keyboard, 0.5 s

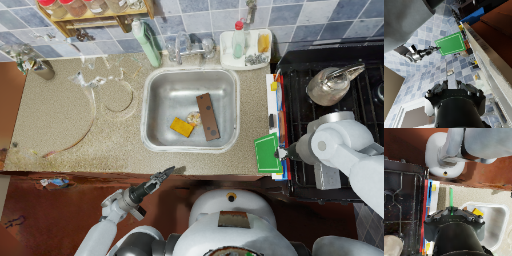R 148 761 114, -24 97 8, -97 -23 -9, 6. L -207 845 84, 83 -26 49, -3 87 50, 22. Camera 1363, -15 95 27, 99 16 0

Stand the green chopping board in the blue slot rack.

R> d43 r13 s9 k2 e5 l10 x6
